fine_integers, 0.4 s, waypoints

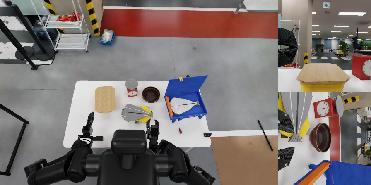R 357 -162 155, 89 -6 -45, -6 -100 2, 33. L 411 305 163, 99 -10 0, -1 -1 -100, 0. Camera -88 -32 1374, 49 -2 -87, 0 -100 2
35697,-16223,15458,26374,-586,16141,3311,41128,30495,16258,-11668,12858,-12886,0

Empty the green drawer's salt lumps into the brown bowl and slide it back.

33391,-3367,4652,25612,-1200,17191,3442,41129,30504,16258,-11678,12843,-12882,0
